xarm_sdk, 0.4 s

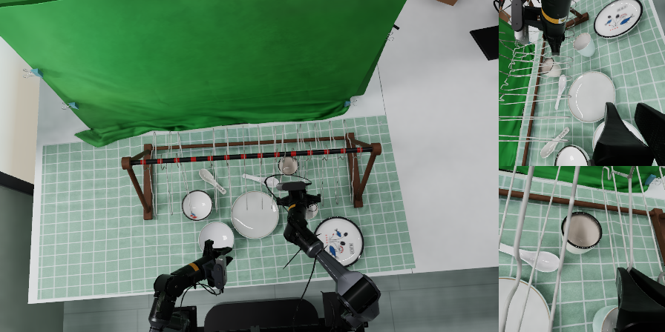R 421 -148 148, 67 -21 -71, -2 -96 26, 2. L 210 104 242, 35 -69 -64, -87 1 -49, 25. Camera 165 41 1524, 24 -2 -97, -7 -100 0
right.set_servo_cartesian([420.9, -148.5, 147.9, 159.7, -41.0, 12.2])
right.set_gripper_position(19)
left.set_servo_cartesian([209.6, 104.3, 242.3, -142.6, -36.6, -115.1])
left.set_gripper_position(212)

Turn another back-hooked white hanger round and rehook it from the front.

right.set_servo_cartesian([381.3, -142.1, 154.3, 162.7, -43.7, 11.5])
right.set_gripper_position(0)
left.set_servo_cartesian([209.5, 104.2, 242.3, -142.6, -36.6, -115.1])
left.set_gripper_position(218)
